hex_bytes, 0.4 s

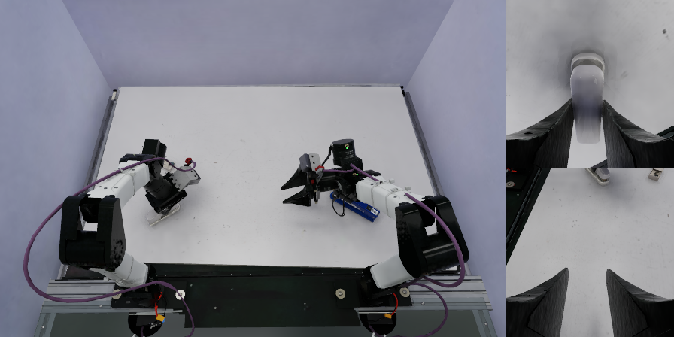R 85 825 406, -98 18 -10, -9 1 100, 43. L -283 918 405, 16 98 7, 57 -4 -82, 28. Camera 951, -1 86 51, 100 1 0

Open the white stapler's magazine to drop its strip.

8008008008008008008A77FC7FD8037F7801802FFF
